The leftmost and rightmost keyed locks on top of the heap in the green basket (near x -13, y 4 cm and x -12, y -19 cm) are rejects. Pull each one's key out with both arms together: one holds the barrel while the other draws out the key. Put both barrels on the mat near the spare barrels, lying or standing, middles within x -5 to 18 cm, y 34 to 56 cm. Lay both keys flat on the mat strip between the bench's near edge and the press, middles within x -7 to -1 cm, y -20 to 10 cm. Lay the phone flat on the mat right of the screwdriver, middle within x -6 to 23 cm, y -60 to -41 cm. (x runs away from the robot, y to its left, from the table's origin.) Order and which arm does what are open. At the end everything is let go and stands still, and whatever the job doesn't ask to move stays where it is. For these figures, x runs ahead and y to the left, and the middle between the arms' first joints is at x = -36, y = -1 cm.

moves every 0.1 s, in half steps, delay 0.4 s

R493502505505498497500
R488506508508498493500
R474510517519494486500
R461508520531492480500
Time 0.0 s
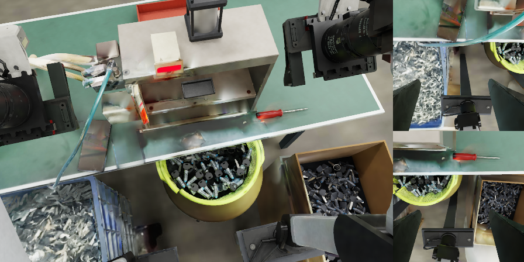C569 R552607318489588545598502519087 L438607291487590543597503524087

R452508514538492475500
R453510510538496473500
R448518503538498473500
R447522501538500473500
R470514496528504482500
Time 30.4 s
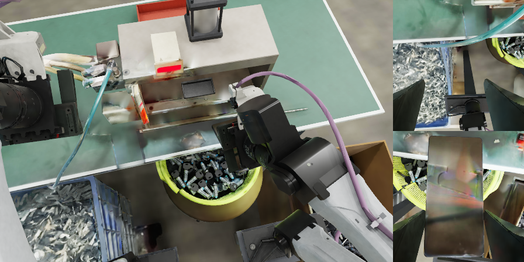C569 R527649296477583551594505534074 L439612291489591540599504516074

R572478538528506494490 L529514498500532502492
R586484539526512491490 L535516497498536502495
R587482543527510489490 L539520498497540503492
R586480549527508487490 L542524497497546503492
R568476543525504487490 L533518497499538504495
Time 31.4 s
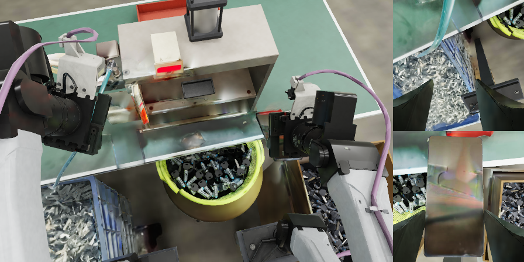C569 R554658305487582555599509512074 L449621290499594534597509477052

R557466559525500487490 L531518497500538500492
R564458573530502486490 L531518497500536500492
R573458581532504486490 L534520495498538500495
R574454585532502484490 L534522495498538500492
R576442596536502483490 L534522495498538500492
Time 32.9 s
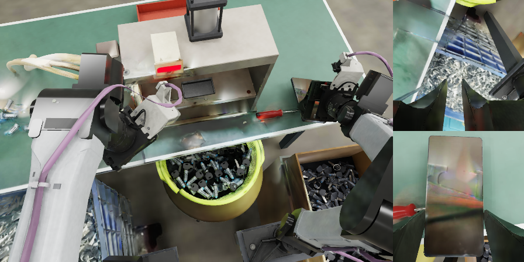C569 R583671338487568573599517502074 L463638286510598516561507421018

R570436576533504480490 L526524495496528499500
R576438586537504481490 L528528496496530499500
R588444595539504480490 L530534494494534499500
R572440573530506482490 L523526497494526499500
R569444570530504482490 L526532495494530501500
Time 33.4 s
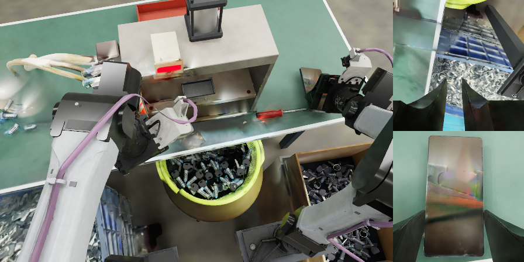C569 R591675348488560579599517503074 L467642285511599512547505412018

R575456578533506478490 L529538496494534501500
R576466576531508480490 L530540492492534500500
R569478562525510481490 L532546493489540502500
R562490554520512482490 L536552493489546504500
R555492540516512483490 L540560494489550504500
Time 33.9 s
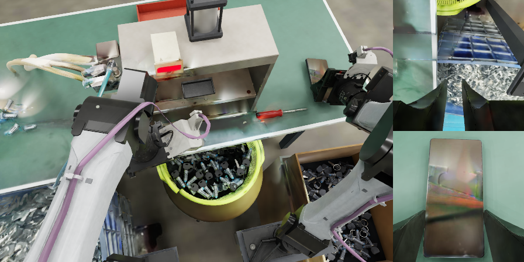C569 R599679359487549586599516506074 L471647284511599507531503405018

R500500500500500500490 L500500500500500500500
R500500500500500500490 L500500500500500500500
R501496496 L499494504
R503498495 L505494503
R503500495 L504494501
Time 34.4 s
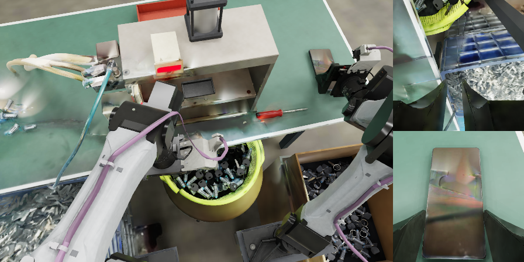C569 R604679368487536593599510510074 L477656283510599499506498400018

R503500495496506499490 L504494501
R505500495496506499490 L504494501
R505500495496506499490 L504494501
R505498495496506499490 L504494501
R507498495498506500490 L504494501
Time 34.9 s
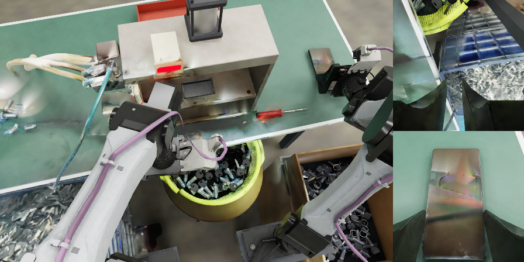C569 R604679368485535593599510512073 L476656283509600498508498400018

R507498495498506498490 L503494503
R507498497498506500490 L503494503
R506498499 L503494503
R506496499 L503496503
R506496499 L501496504
R506496501
R506498501
R506498501
R504498501
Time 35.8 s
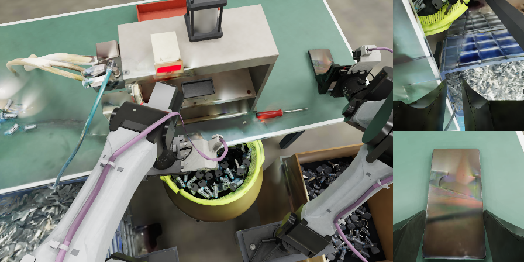C569 R604679368486535593599510511073 L477656283510600499507498400018

R503498503501500496514 L506508499498506500500
R503498503501500494514 L510514500498510502500
R503498503502500490511 L521532498493524503500
R503498503503500486500 L529548500491536504500
R506500501503500484500 L533566499486546507500
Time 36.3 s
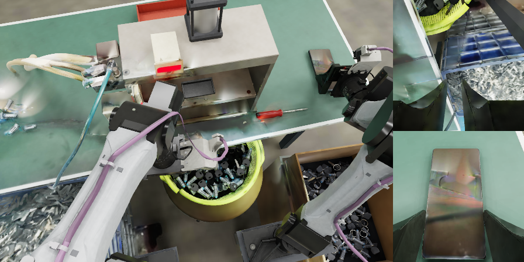C569 R604679368486535593599511511074 L477655283510600499507499400018

R506500499503500484500 L533576491483550511500
R506498501505500487500 L530582486483552513500
R504498501504500489500 L526584483483552513500
R504496501504500491500 L522584482485554513500
R505496503504500493500 L520584482485554513500
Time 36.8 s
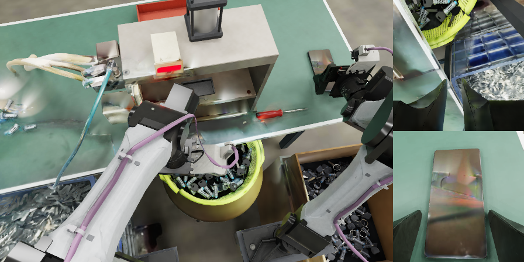C569 R603679368487536592599508510086 L483660285509600497490497401018

R505496503504498493500 L516584481485556513500
R503496503501498494500 L512584480484556515500
R503496505 L509586479484556515500
R503494505 L504588480484556515500
R503490503503500497500 L496588483484556515500
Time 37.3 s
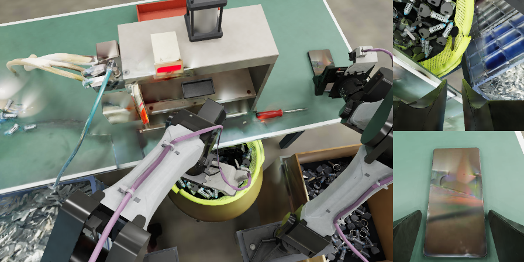C569 R603679367489536593599505510086 L491672285502599489459491409018

R502484502 L487590485484556517500
R500472498505500497500 L477586491486550517500
R501458494507500495500 L468584495488544516500
R501440486509498496500 L460572497489532514500
R499426485509496496500 L456560495489522512500
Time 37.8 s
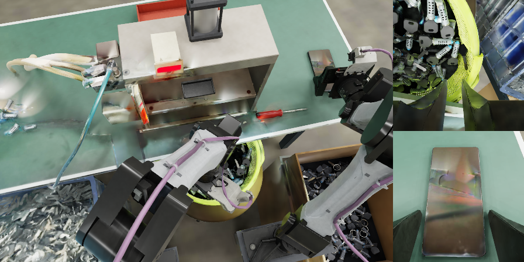C569 R604680367489536593599503510086 L496686285493598484432483428018

R502420490511496496500 L459548493492514510500
R507414495516494493500 L459540489492508509500
R505418497516494493500 L460536485492506509500
R503426497514492493500 L463536484492504509500
R500428498514492493500 L465534482490502510500
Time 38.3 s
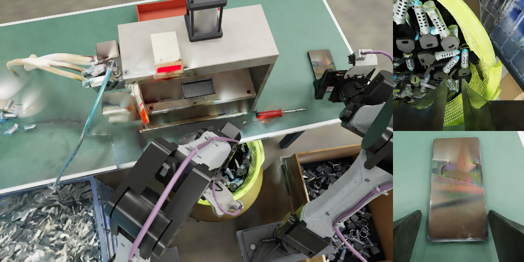C569 R603679363492539592600504507086 L495697288486598484420479444018

R500430502516490493500 L465532480490502510500
R499434504515490495500 L469528481492502509500
R497436503515490495500 L468530485492502509500
R495436503515488495500 L466532485490500508500
R493438505515488495500 L467532483490500510500
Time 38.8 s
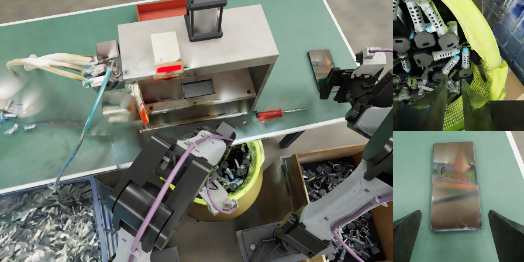C569 R604673360494539592600503505086 L493700290485598484419478446018

R494440507515488495500 L470528485492500509500
R492444509513488495500 L476524487492502507500
R494446511513488495500 L476522487494502507500
R494446511515488495500 L478522487494502507500
R495444513516488493500 L478520487494502507500
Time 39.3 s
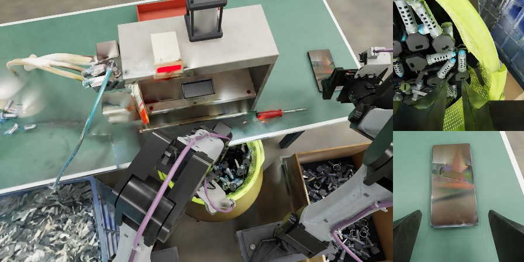C569 R605671358495539592600503505086 L491702290484597482420476445018

R496452511513490495500 L479520485492502507500
R498466510511492496500 L479520485494502507500
R500478508507496497500 L480516488495502505500
R503488507 L484510488
R505490507 L490506492
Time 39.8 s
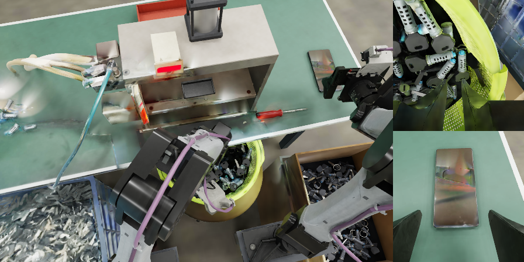C569 R604668358493537593600502507086 L491703290484597481420476445018

R505490507 L495504495
R505490507
R503492505
R503496503
hold
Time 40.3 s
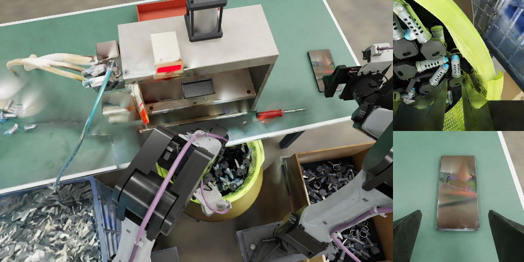C569 R604665359490534593599502510086 L489705289481596480420473447018

hold
hold
hold
L500502500
L498504500500498500500
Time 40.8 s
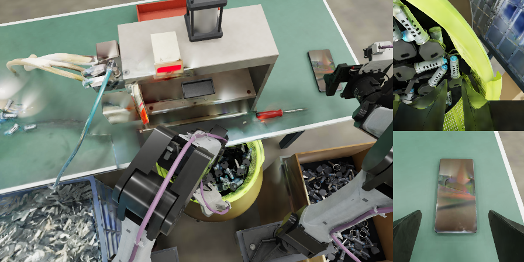C569 R604664359490533594600501510086 L488705288481596479420473447018

L498508500498496500500
L496510501498494500500
L498510502498494500500
L499508504498494498500
L503506505
L505504507
L507502508500496498500
L507504508
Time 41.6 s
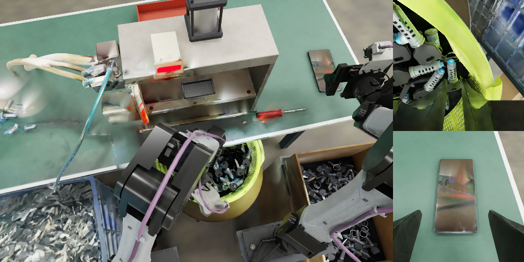C569 R604664359490533594600501510086 L487707288481596478421471446018

L506504509500494498500
L504506509498494498500
L504506511498494498500
L504506511498494498500
L506504509
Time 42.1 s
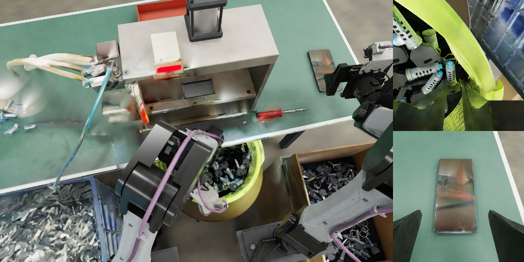C569 R604664359491533594600501510086 L486709288481595477422471445018

L506504509
L504506509498494498500
L504508511498494498500
L504508511
L502508509
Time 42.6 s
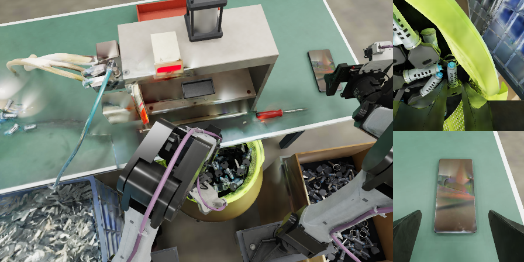C569 R604664359491533594600501510086 L485710288481595476422470444018

L502508509
L502508509
L501508506
L501508506
L501508506
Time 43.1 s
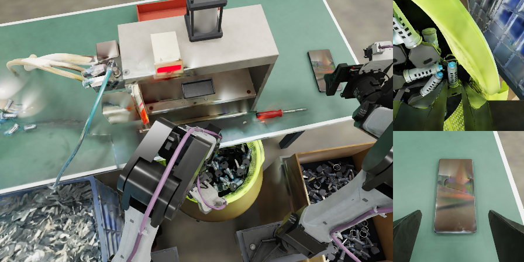C569 R604664359491533594600501510086 L485710288481595475423470444017

L501508506
L501508506
L501508506
L501508506
L501508506
L501508506
L501508506
L501508506
L501508506
L501508506
L501508506500496500494
L501508506500496500494
L501506506500496500492
L501506506500496500494
L501506506500496500488
L501506506500496500488
L501506506500496500488
L501506506
L501506506
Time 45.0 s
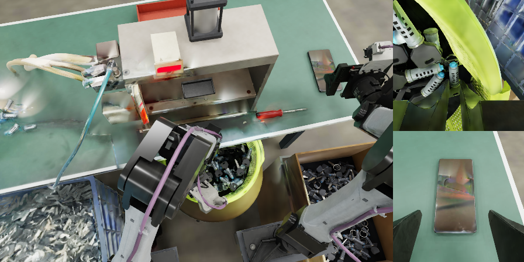C569 R604664359491533594600501510086 L486710288481595474423470444013

L502506509
L503506507
L501506506
L501506506
L501506506
L501506506
L503506507
L501506506
L501506506
L501506506
L501506506
L501506506
L501506506
L501506506
L503504507
L503502507
L505498505502500498490
L509492504
L516482501505502497490
L523472499507504495490
L533458499511504494490
L544444497511502494490
L551430499514494493490
L548424496512486492490
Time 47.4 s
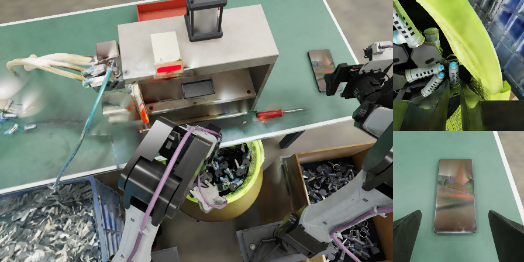C569 R604664359491533594600501510086 L486710288481595474423469444013

L548422496512474492490
L546422497510466492490
L547424500512456490490
L545426501512450490490
L542428497512448490490
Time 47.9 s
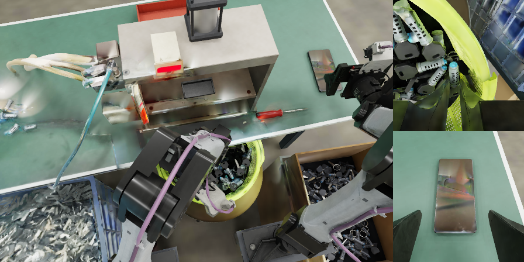C569 R604664359491533594600501510086 L490702286481595477424471442013

L540432494510446492490
L537438491510444492490
L536440493510444492490
L532442493508442491490
L532444493508442491490
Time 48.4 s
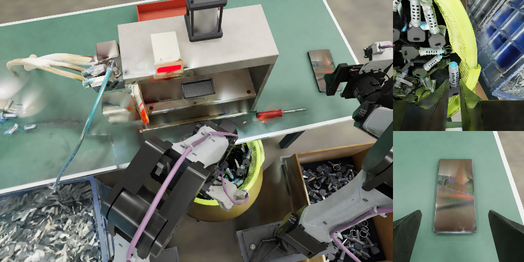C569 R604664359491533594600501510086 L493693284487596476442473423013

L530446494508442491490
L528446494506442491490
L524446493506440493490
L524448495506440493490
L524450495506440493490
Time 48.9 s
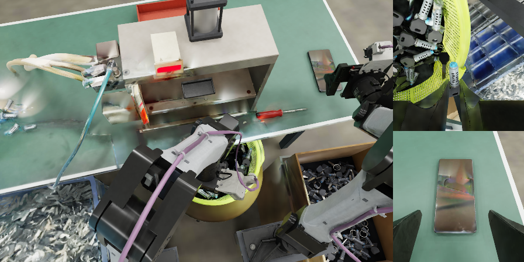C569 R604664359491533594600501510086 L495687280494597475470475408013

L522450492506440493490
L521452490506440493490
L517454487504440493490
L516458485501440494490
L512462482499440494490
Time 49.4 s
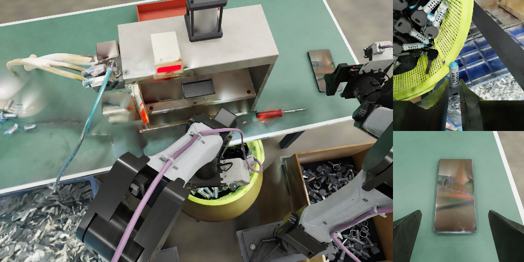C569 R604664359491533594600501510086 L497682278502597476504476403013

L512462480499442494490
L514462483501442494490
L516464485503442495490
L515464487501440494490
L513464486501440494490
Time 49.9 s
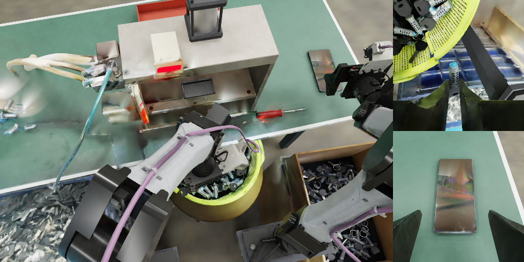C569 R604664359491533594600501510086 L498677275510597479537477410013

L513466486502440492490
R483496494498498500491 L513466486502442492490
R468492487496496499491 L513466486501442494490
R446484474494492499485 L515468489501446494490
R424484461490490498490 L512470490501450494490
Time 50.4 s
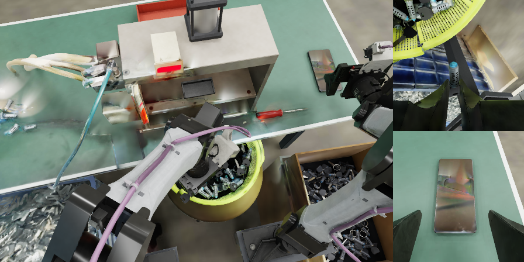C569 R604664359491533594600501510086 L498674273515597484566478428013

R411492456488488497495 L511472494502456492490
R412498453488488497490 L509474494502460492490
R414502451486488497491 L511474494502462492490
R415504447486490497494 L511474494501462494490
R435506459491492496500 L511476496503470495490
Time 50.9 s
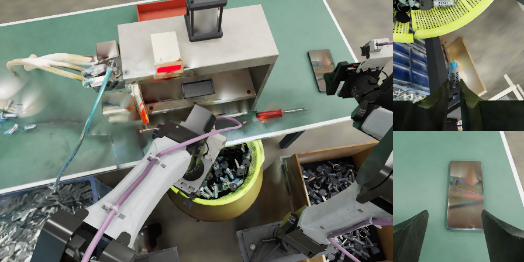C569 R598660357488535593599501513068 L499671271520597490585478453013

R437508458491492496490 L509478496504470493490
R431514450486492497491 L507478497504468493490
R418512442486488497495 L507476497503466495490
R438510454491490496500 L509478498503472495490
R443512453491490496490 L506478499503472495490
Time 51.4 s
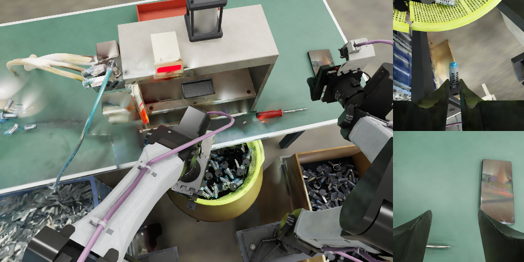C569 R582655350482539590598499520057 L500669270522597493593477472013

R436520445486490497490 L504480499503468495490
R423518439487488495494 L504478499505466495490
R443516453491490496500 L504480499505472495490
R445518451491492496493 L504480501505470497490
R441524442486490497493 L502482502505468497490
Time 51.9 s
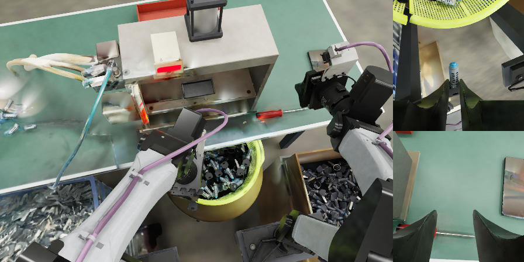C569 R570652342476543587596499527043 L500667270524597496596476489013

R428524434486488497495 L501480504505466497490
R449518450490492498500 L501482504505472497490
R450522446488492497500 L501482504505470497490
R446528437486490499500 L499484504505468497490
R435526429486488499500 L499482504505464497490
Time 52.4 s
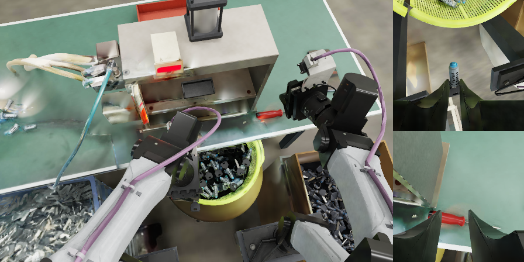C569 R556650333470546584594498535034 L501666269525597500597475506012

R452524447488492499500 L499482506505472497490
R456528446488492499500 L499484506505472497490
R454532437486490499500 L498484508505468497490
R445530425486488499500 L496484507505466497490
R461526443488492499500 L498484508504472499490
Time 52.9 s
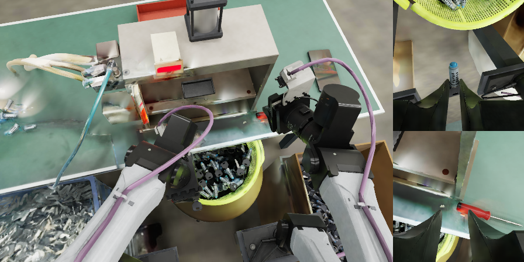C569 R544647324462547580589497545033 L501665270526597504594474524012

R466530441488492499500 L498484510504470499490
R463534435486490497500 L497484512503468497490
R453532422486484497500 L495484513505464497490
R469530442488490497500 L496484509505472497490
R474532441488490497500 L496484511505472497490
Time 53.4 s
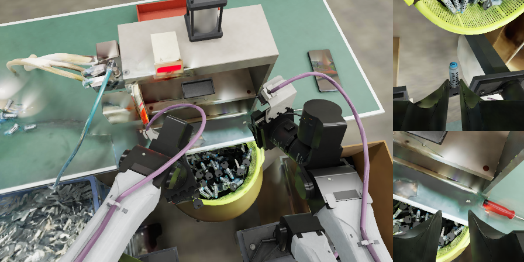C569 R533645313454548575585497553033 L500664271525596508588474539012

R473536433486488497500 L495484515505470497490
R466534421488482497500 L494486519505466497490
R478532442491490496500 L497486516505472497490
R480536442491488496500 L494486517504470499490
R477542434489486496500 L493486521505468497490
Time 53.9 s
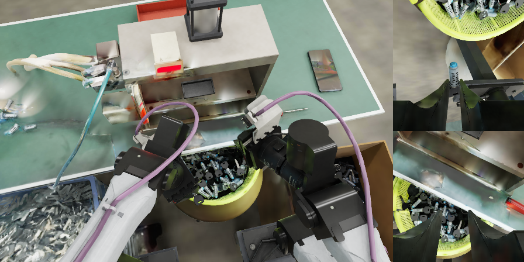C569 R524644300445549568577498563033 L500663273524596511580474554012

R473544427489482496500 L490484527505464497490
R485540448491490494500 L493484523505472497490
R487548466491494494500 L495484523505474497490
R485552474493496492500 L495484525505476497490
R481554475493494492500 L494484527505476497490
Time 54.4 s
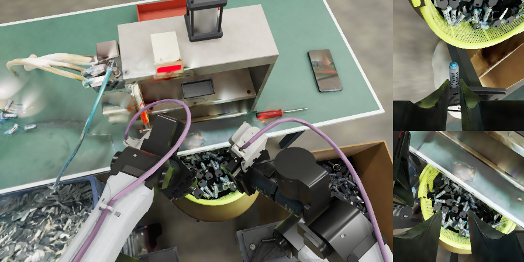C569 R515644286433548557565500576033 L499663276523596514569474567012

R482546480495496493500 L497484526504478499490
R494542491495500493500 L499484522506484499490
R496544499494502491500 L501480523508488500490
R495546505496504491500 L501480523509490498490
R493548505494502489500 L501478523509490498490
